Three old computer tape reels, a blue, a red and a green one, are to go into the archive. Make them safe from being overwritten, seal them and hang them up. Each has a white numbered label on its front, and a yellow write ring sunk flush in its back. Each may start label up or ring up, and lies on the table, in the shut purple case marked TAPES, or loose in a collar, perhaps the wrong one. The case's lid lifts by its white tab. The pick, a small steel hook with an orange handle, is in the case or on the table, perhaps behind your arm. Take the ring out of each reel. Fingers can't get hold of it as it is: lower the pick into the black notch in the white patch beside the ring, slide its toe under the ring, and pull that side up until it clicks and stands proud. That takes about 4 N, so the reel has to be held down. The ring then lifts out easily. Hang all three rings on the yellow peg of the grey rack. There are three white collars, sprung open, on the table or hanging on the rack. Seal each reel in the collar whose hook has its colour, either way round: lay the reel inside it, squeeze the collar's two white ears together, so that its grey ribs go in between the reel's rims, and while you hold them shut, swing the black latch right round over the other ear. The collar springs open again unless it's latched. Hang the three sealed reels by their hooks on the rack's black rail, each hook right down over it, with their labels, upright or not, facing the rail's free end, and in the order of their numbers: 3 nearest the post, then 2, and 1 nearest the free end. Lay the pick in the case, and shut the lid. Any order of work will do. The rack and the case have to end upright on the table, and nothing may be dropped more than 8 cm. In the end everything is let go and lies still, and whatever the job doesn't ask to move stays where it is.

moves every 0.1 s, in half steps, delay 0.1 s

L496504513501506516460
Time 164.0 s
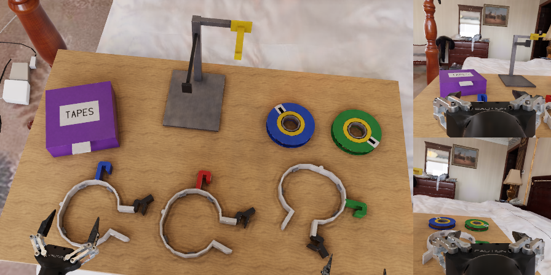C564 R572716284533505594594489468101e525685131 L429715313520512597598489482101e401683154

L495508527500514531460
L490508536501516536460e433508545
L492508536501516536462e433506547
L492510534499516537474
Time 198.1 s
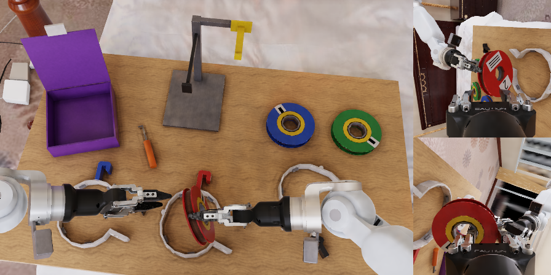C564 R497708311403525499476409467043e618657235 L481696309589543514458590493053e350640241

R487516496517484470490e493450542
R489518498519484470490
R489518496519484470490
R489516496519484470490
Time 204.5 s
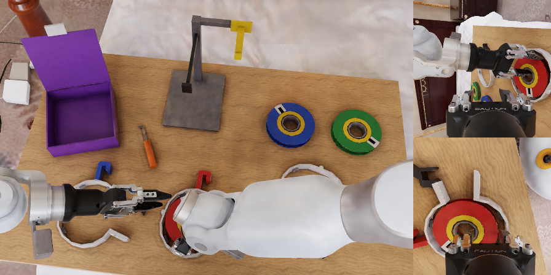C564 R486738309481598510453500412050e568606280 L481696309589543514458590493053e350640241

hold
R509460504500504500500
R516418511500508500500
R534438530504516499500
R552480539504522497500
R559502536502524498500
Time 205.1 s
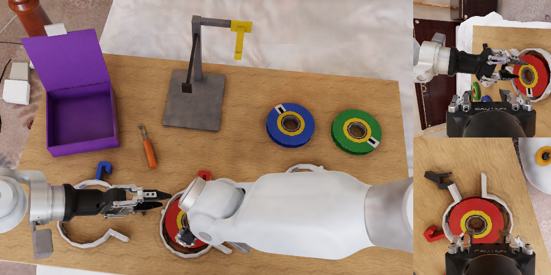C564 R491727313483598512446501416050e572599275 L481696309589543514458590493053e350640241

R559500544504526497513
R561500546504528497513e512488488
R559500544504526497510e508486488
R561500546504526497500
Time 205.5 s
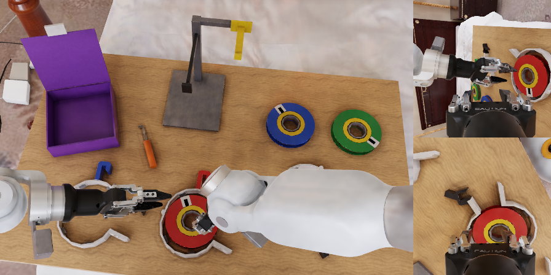C564 R502727319486598516433502426060e575598273 L481696309589543514458590493053e350640241

R561500546502528498500
R557500542502526498500
R557500542502526498500
R561502544502528498500
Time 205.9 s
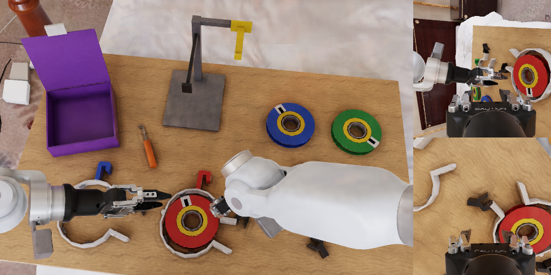C564 R516727329492598519419504442063e578598271 L481696309589543514458590493053e350640241

R557502542502526500500e503494495
R556502541500526500500e501494496
R561500546500528498500
R557500542502524498500
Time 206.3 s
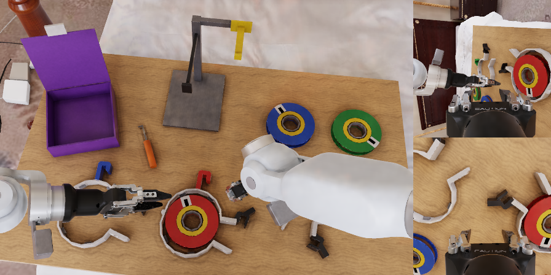C564 R528727336496598520409505459063e580598270 L481696309589543514458590493053e350640241

R558502540502524500500
R560504540500528500500
R556502539500526500500
R556502537500526500500
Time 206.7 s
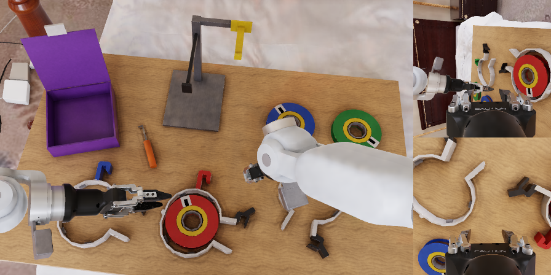C564 R539727343499598521404505474063e581599270 L481696309589543514458590493053e350640241

R562504539498530500500e497506505
R556504537500526500500e493504507
R556502539500524500500
R560504540500528500500
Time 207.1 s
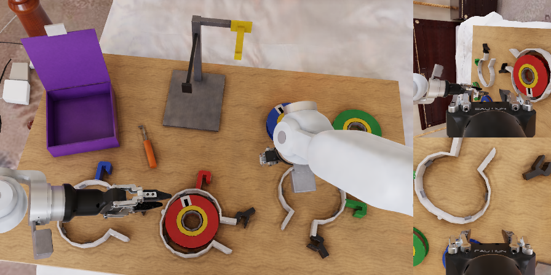C564 R551727351502598521400503495063e581600271 L481696309589543514458590493053e350640241

R556502539500526498500
R556504537500524500500
R558504540500528500500
R557504534500526500500
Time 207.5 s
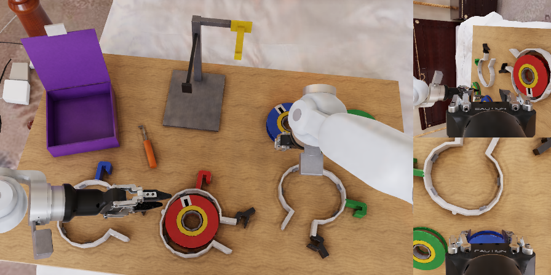C564 R562727358505598520401503514063e581603272 L481696309589543514458590493053e350640241

R554502537502524500500
R560504540500528500500
R555504535500526500500
R556502537502526500500
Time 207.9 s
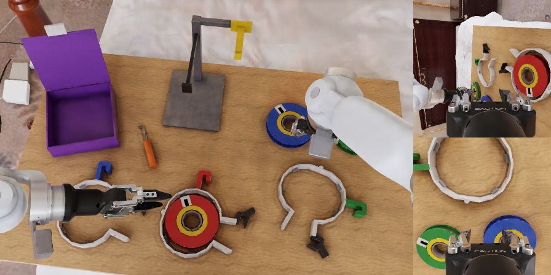C564 R573727364508598519405502532063e581607275 L481696309589543514458590493053e350640241

R560504540502528502500
R556504537502524502500
R556502537502524500500
R551502535500526500500
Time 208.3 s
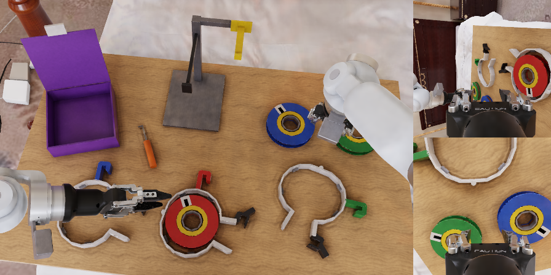C564 R584728370510598518413500549063e580613277 L481696309589543514458590493053e350640241

R549502534502524500500
R530502521502514500500e505532505
R523502516500510500500e507530505
R523504516500512502500
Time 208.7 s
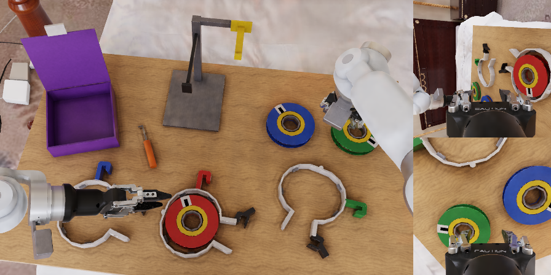C564 R592728375513598517420499561063e579619279 L481696309589543514458590493053e350640241

R528502517502512502500
R521502512500510500500
R518504509500508500500
R514504508500506500500
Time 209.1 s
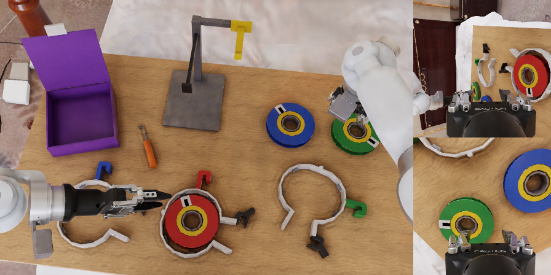C564 R596728377513598517425498566063e578623281 L481696309589543514458590493053e350640241

R513504506500506500500
R512504508500506500500
R513504506500508500500
R511504502
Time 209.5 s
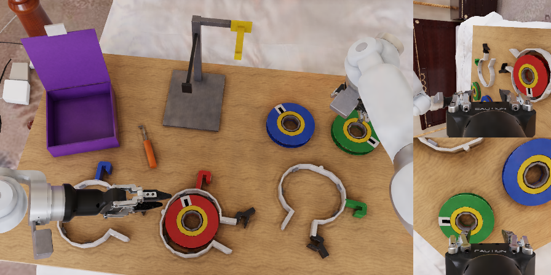C564 R599728379513598517428498570063e577626282 L481696309589543514458590493053e350640241

R504502501e506514499
Re506512499
R502504498
R505504495
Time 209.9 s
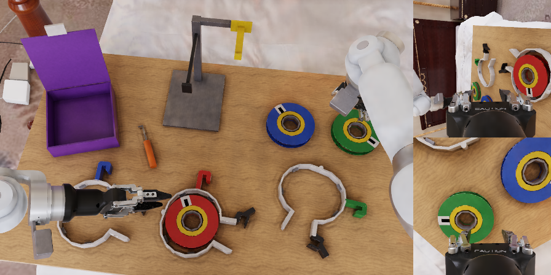C564 R599728380514598517429497571063e577628282 L481696309589543514458590493053e350640241

R505504495
R502502498
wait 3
R495518495
R490532492
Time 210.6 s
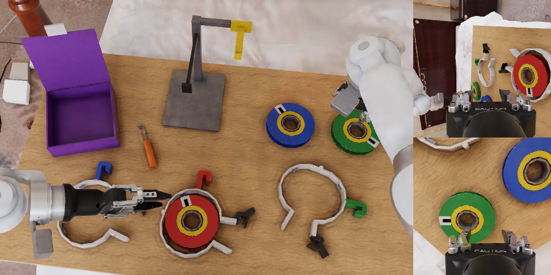C564 R599728380514598517430498571063e577629282 L481696309589543514458590493053e350640241

R488534490
R495526493
R500522498
R500520498
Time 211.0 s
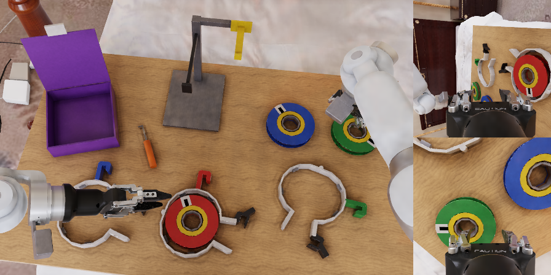C564 R598734378514598517430498571063e578630282 L481696309589543514458590493053e350640241

R500516500
R500514502e500522502
R500516502e500522500
R498514500
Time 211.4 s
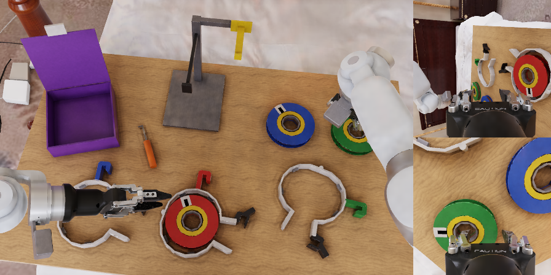C564 R598738378514598517429498571063e578633282 L481696309589543514458590493053e350640241

R500508502
R498502502500500500460
R498500502500500500460
R498500502500500500460
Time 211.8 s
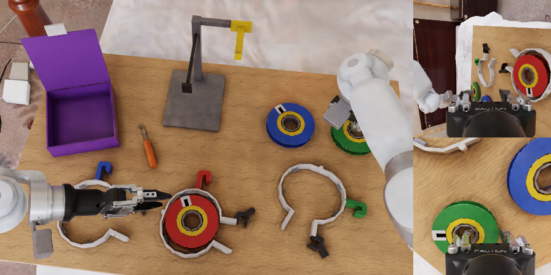C564 R598739378514598517430498571048e578635282 L481696309589543514458590493053e350640241

R496502501500500502460
R496502501500500502460
R496502501500500500460
hold
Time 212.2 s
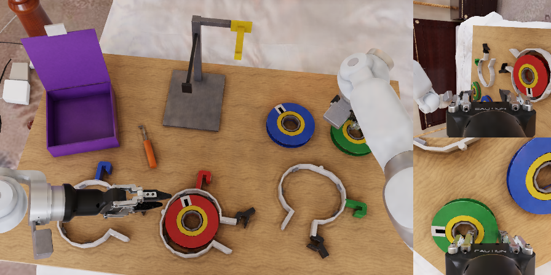C564 R598739378514598517430498571043e578634282 L481696309589543514458590493053e350640241

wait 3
R497458496500498500490
R495414495500494500490
R496422487504480499490
R489460474508468499490
R483494452506462497490
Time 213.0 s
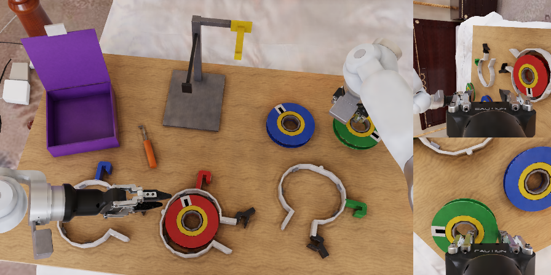C564 R596728377512597520423497564043e583625278 L481696309589543514458590493053e350640241

R480494455506462497490e556464451
R478492457506462499490e552472452
R476492460506462501490
R478490459506462499490
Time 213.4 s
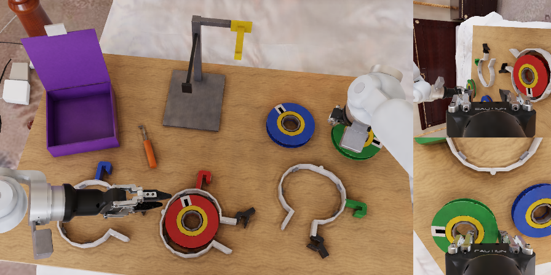C564 R592728370507596527408496539043e594618269 L481696309589543514458590493053e350640241

R482492457506464497490
R482492457506464497490
R480492459506464499490
R481492461504464499490
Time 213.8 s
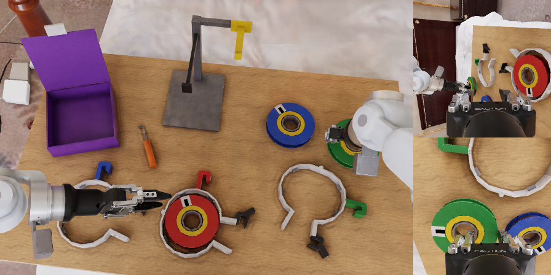C564 R587728363500595532401496513043e601613260 L481696309589543514458590493053e350640241

R483492460504462497490
R483492460504462497490e511472472
R485492460502464498490e506470477
R487492462501464496490
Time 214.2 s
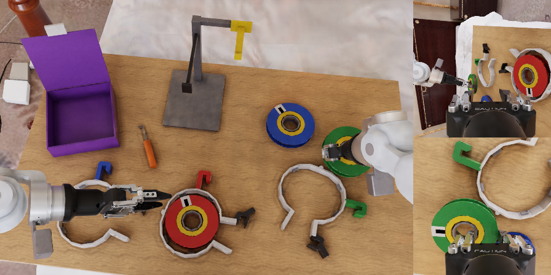C564 R582727355492594533401497484043e605610253 L481696309589543514458590493053e350640241

R485492464502464498490
R485492462502464498490
R485490464502464498490e496472487
R483492464499464496490e491468494
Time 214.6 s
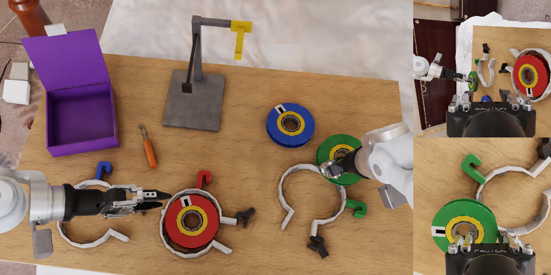C564 R577727349486594530408499461043e607607250 L481696309589543514458590493053e350640241

R488492466499462494490
R486492466499462496490
R486492466497464496490
R484492466497464494490
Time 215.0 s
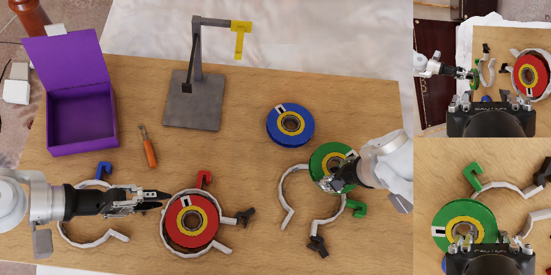C564 R571727341480595522425499434043e605602248 L481696309589543514458590493053e350640241

R486492466497464494490
R483492464497464496490
R486492466497464496490
R486494470497466494490
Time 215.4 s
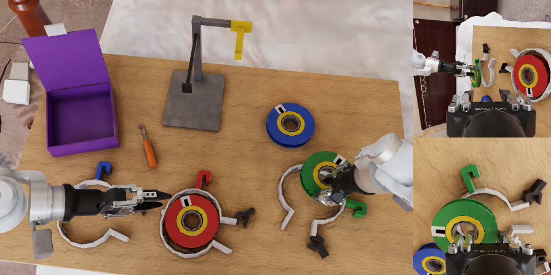C564 R565727333477597513445499416043e603599249 L481696309589543514458590493053e350640241

R489494476499472496490
R490494481500476498490
R498494490500488498490
R500500498502494498490
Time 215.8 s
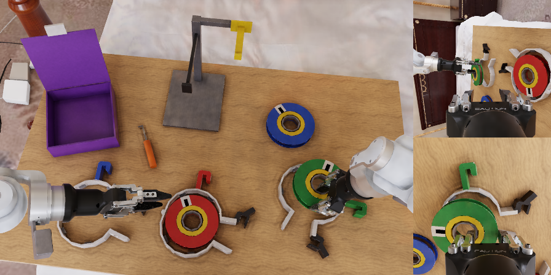C564 R561727327477597507462498408043e601597250 L481696309589543514458590493053e350640241

R500506498502492498490
R497508496500492498490
R499508494500492498490
R502508498502492498490
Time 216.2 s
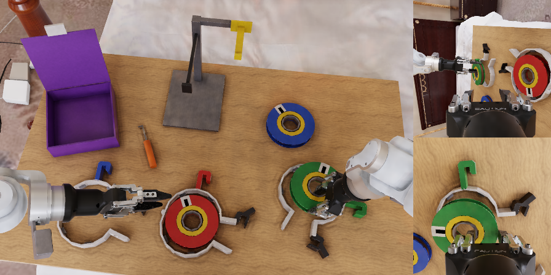C564 R560728326478597505467497406043e600597251 L481696309589543514458590493053e350640241

R501508496500492498490
R500504498
R503500504
R505498507
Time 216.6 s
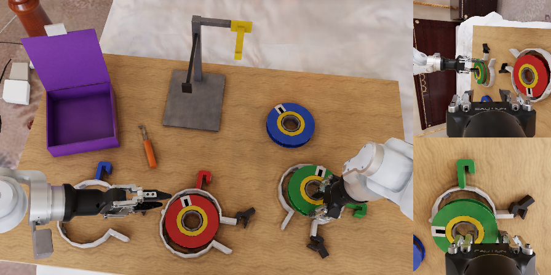C564 R559730324478598503471497404043e599597252 L481696309589543514458590493053e350640241

R505496507
R505496507
R503496506
R503496506
R503496504
hold
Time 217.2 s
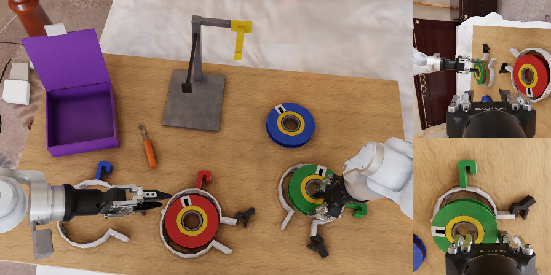C564 R559730324479598504471497404043e599597253 L481696309589543514458590493053e350640241

hold
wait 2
R500502500502498500490
R500504500502494498490
R500506498501492496490
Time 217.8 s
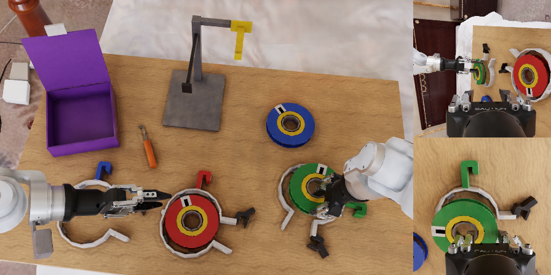C564 R560730325479598505472499404043e599597252 L481696309589543514458590493053e350640241

R500506498501492496490
R500508498
R498508498
R498512498
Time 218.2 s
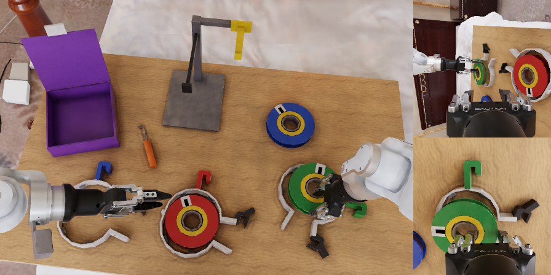C564 R559730325481598505475500403043e598597253 L481696309589543514458590493053e350640241

R500514500
R500512500
R500512500
R498514500
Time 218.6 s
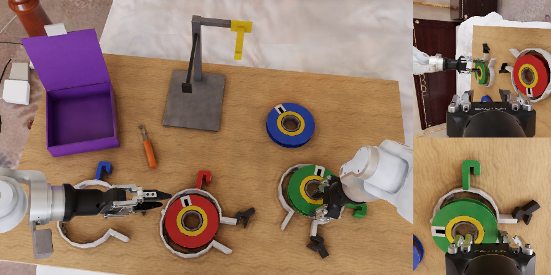C564 R559732325481598504475500403043e598598254 L481696309589543514458590493053e350640241

R498512500
R498512502
R498514502
R498512502
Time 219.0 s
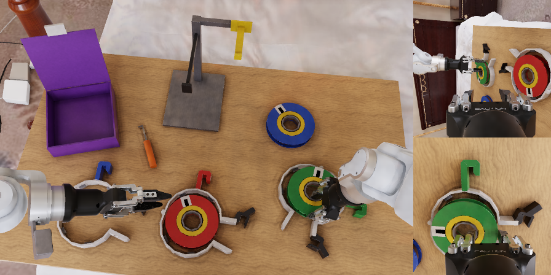C564 R559735325481598504475500403043e598599255 L481696309589543514458590493053e350640241

R498512502
R498514502
R500512500
R498512500
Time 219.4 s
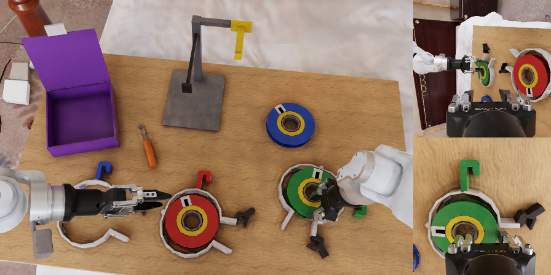C564 R559737324481598504475499403043e598601256 L481696309589543514458590493053e350640241

R498514502
R498512500
R500500500
R500500500
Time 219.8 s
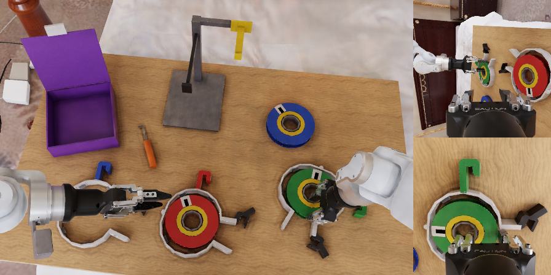C564 R559739325481598505475500403043e598602257 L481696309589543514458590493053e350640241

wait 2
R500502500500500500514 L498506511493488493484
R500502500500500500513 L494512521485474486484
R500470500500500500511 L493520516483472487489
R500440500 L496518509486476488500
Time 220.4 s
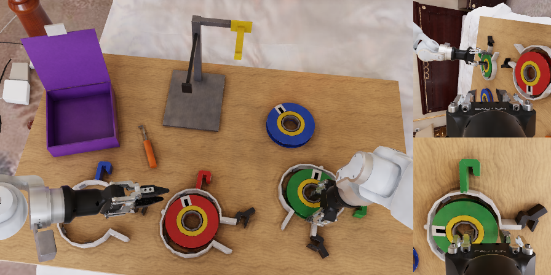C564 R559738325481598504476500403053e598601256 L481697312590539522465592483040e349641239

R498430502 L498514509488480490500
R500464498 L496516513486476488500
R499492496 L495516517483472485500
R501502494 L495520515481470485500
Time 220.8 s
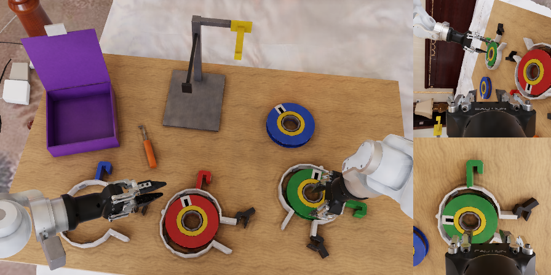C564 R559728325481598505476500403054e598596252 L480699317587533535478592469039e349641238

R499502496 L493522516481470485500
R499502496 L496520513483472483500
R499502496 L497522515483470485500
L497522515481470485500
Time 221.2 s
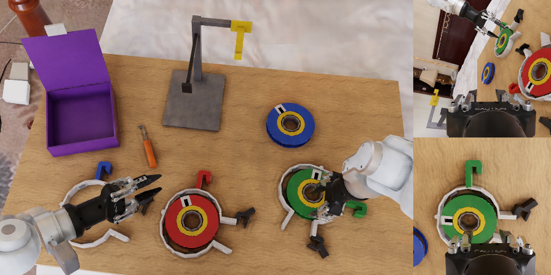C564 R559728325481598505476500403054e598596252 L478702323581528552498589454039e350641240

L498520513481472485500
L497520515483470485500
L499520514483470485500
L500522512481472485500
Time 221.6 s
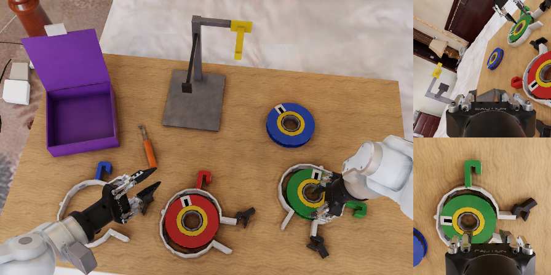C564 R559728325481598505476500403054e598596252 L476705328570527566520582446039e351642247

L499520514483472485500e515524538
L499518516483470483500e517528538
L499516518483470483500
L501514518485472484500
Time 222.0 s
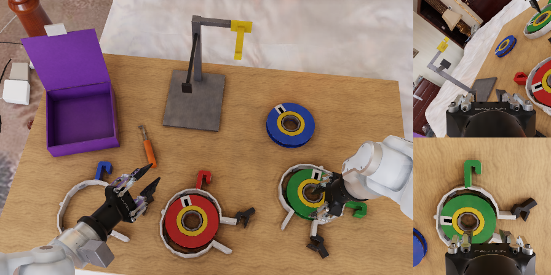C564 R559728325481598505476500403054e598596252 L474709333558529576540572443039e354646254

L499514518485472484500
L499514518483470485500
L499514518483470485500
L501512518485472482500
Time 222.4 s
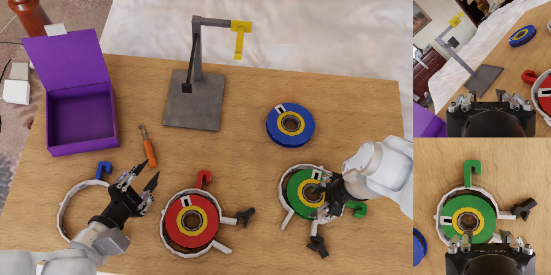C564 R559728325481598505476500403054e598596252 L471713339540534585563557447039e360652265

L500514520485470482500
L498514523485470484500
L500512522485470484500e532542529
L496514525485470484500e531544523
